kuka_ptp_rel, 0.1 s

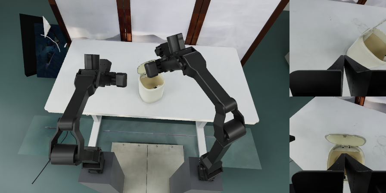R joints 28 100 101 -47 -10 0, 402 3 260, 52 49 -70, 58 -80 -12, 0. L joints 1 76 62 -30 22 0, 372 192 194, 66 -37 -65, -25 -93 27, 0. Camera -161 36 864, 54 2 -84, 6 -100 2

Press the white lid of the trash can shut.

R: PTP_REL {A1 -0.01, A2 1.47, A3 1.91, A4 -0.46, A5 0.00, A6 -0.03}
L: GRIP(0.0)
